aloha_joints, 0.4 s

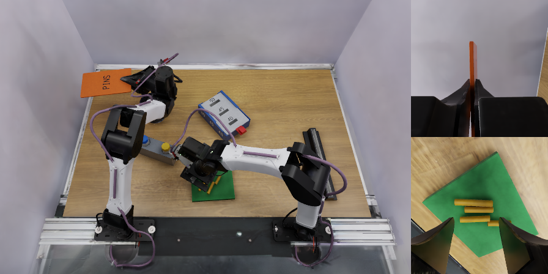R joints 63 106 74 -39 1 1, 169 33 55, 14 29 -95, 88 -47 -1, 60. L joints -17 127 83 42 -75 88, 511 327 203, 53 85 -1, 0 0 -100, 4. Camera -172 17 979, 49 1 -87, 0 -100 -1
[-0.298, 2.210, 1.448, 0.728, -1.311, 1.528, 0.05, 1.101, 1.845, 1.288, -0.684, 0.012, 0.014, 0.69]

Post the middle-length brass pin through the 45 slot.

[-0.298, 2.210, 1.448, 0.728, -1.311, 1.528, 0.00, 1.094, 1.876, 1.261, -0.666, 0.021, 0.023, 0.71]
